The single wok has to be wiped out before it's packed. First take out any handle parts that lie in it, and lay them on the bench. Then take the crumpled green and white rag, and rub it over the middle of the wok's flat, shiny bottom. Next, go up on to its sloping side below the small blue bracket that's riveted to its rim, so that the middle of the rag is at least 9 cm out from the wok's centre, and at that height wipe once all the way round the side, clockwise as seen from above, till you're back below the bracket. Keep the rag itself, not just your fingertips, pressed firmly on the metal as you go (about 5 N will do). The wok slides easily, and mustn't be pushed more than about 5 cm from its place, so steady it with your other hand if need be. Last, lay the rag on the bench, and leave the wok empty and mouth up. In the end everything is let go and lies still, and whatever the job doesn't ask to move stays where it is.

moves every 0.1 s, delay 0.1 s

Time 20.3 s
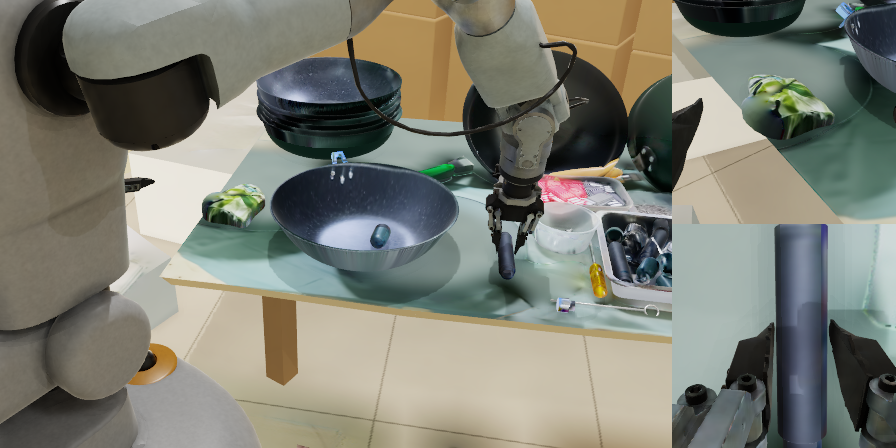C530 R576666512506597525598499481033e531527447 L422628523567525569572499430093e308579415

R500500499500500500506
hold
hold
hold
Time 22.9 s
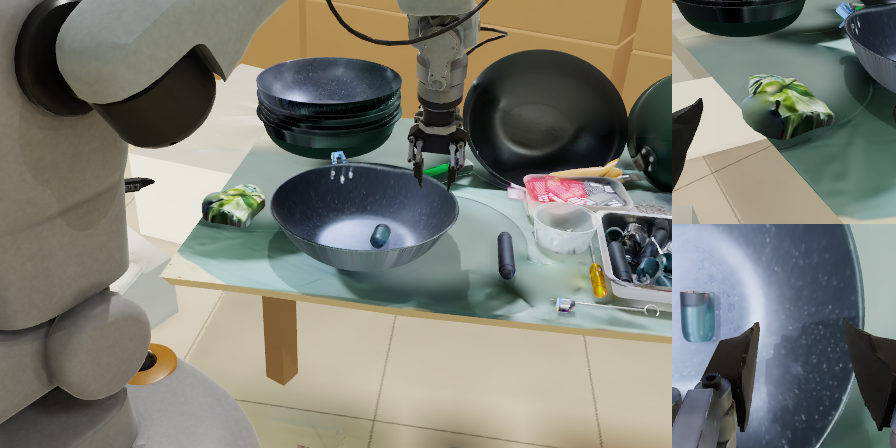C530 R543639520509597525597498474043e516498446 L422628523567525569572499430093e308579415

R464502506
R477502504
R482502503500501500500e507505497
R483501503e510507494
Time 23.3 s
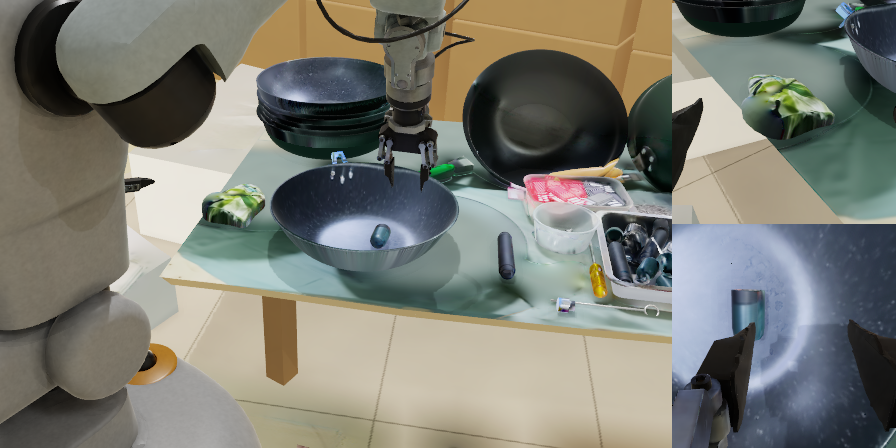C530 R533639522509596525596498472047e517498446 L422628523567525569572499430093e308579415

R479503503
R483502502
R488502502499501500500e507507498
R489502501e510509495
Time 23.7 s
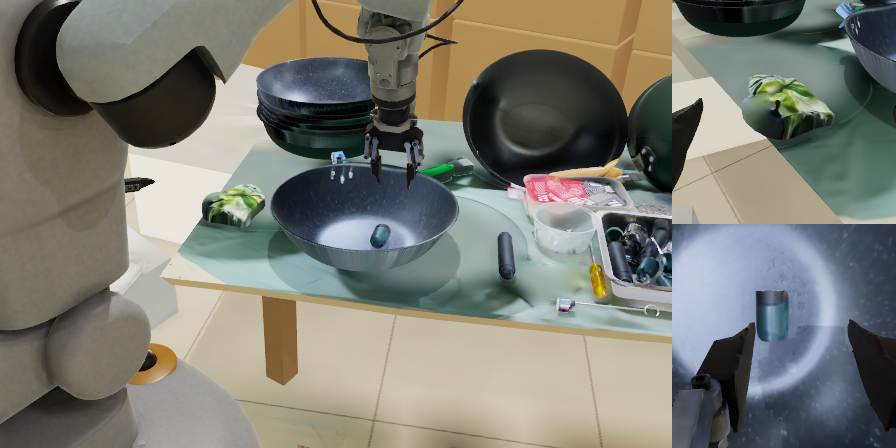C530 R527640523510596525596498471047e519499445 L422628523567525569572499430093e308579415

R488502501
R489501500
R491501501
R492501501e508508496
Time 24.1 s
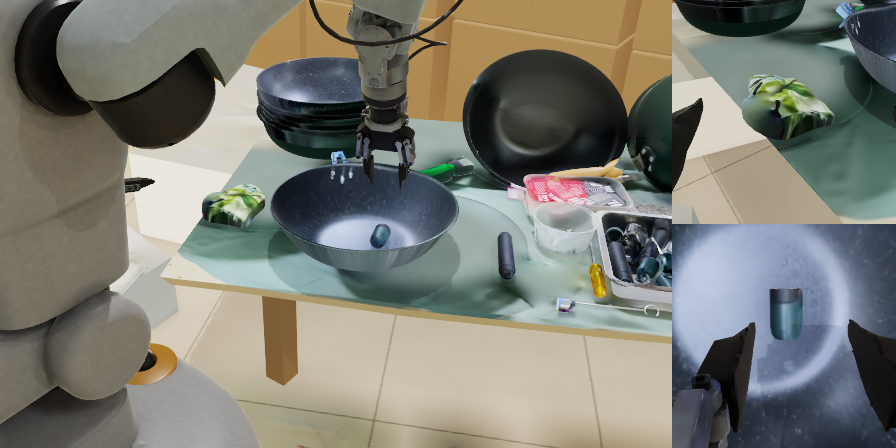C530 R524640524509597524595498470047e521502444 L422628523567525569572499430093e308579415

R495501501e509508495
R496502499
R498502499
R498501499
